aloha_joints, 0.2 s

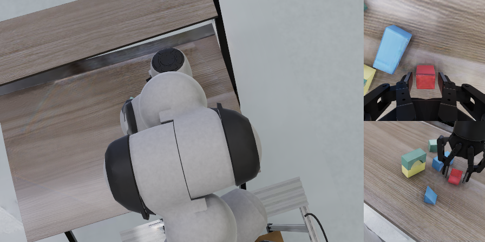R joints 22 10 -27 -161 1 159 -65, 311 -48 28, -20 -5 -98, 25 -97 0, 43. Camera 46 40 1364, 19 -6 -98, -29 -96 0
[0.387, 0.171, -0.468, -2.814, 0.012, 2.772, -1.129, 0.50]

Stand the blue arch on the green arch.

[0.417, 0.037, -0.530, -2.823, -0.099, 2.662, -1.010, 0.56]
